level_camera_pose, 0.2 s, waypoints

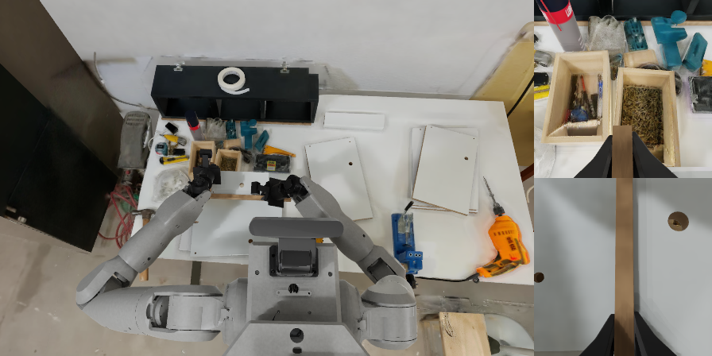R -24 1241 451, -56 82 11, 5 -10 99, 14. L -231 1238 578, 4 67 74, 100 0 -5, 14. Camera 1440, -1 92 39, 100 1 0
R494810363444582511505490599014 L442810395504567574600500495014

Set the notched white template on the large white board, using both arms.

R489817349444582512504488599000 L437817381503564577600500496000
